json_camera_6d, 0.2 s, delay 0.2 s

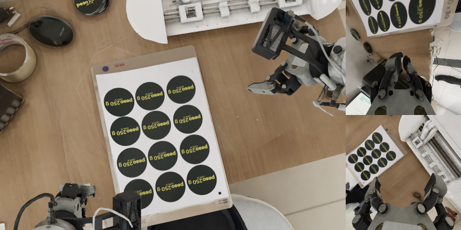R 156 -102 770, -64 -17 75, 42 -89 16, 120. L -168 141 803, 4 -30 95, -1 95 30, 1. Camera 904, 0 -18 -98
{"right": {"position": [0.156, -0.102, 0.770], "rotation": [-0.644, -0.415, -0.643, 0.418, -0.894, 0.158], "gripper": 0.120}, "left": {"position": [-0.168, 0.141, 0.803], "rotation": [0.999, 0.020, -0.039, -0.008, 0.953, 0.304], "gripper": 0.001}}

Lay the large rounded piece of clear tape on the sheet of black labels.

{"right": {"position": [0.156, -0.102, 0.770], "rotation": [-0.644, -0.414, -0.643, 0.417, -0.895, 0.158], "gripper": 0.120}, "left": {"position": [-0.119, 0.109, 0.815], "rotation": [0.991, 0.121, -0.057, -0.081, 0.884, 0.460], "gripper": 0.000}}
